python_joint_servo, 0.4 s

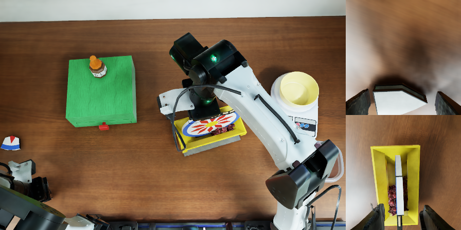R joints 36 113 117 -91 -5 -68, 299 -9 215, 0 12 -99, 97 25 3, 30. L joints 62 91 42 -42 -1 42, 105 452 14, -1 -1 -100, 37 -93 0, 64. Camera 28 40 906, 35 1 -94, -1 -100 -1
right.servo_j([0.635, 1.973, 2.048, -1.580, -0.087, -1.181])
right.gripper.move(0.030)
left.servo_j([1.085, 1.582, 0.732, -0.727, -0.011, 0.738])
left.gripper.move(0.064)

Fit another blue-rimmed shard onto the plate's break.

right.servo_j([0.636, 1.969, 2.054, -1.583, -0.085, -1.180])
